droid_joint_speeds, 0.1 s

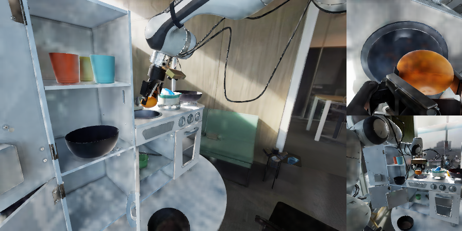R joints 6 15 -5 -98 14 129 -31, 705 44 511, 25 17 -95, -41 91 5, 68. Camera 131 413 643, 71 -65 -27, -67 -75 4

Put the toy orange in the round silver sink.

[-0.01, 0.24, 0.01, 0.03, 0.05, 0.20, -0.06, 0.68]
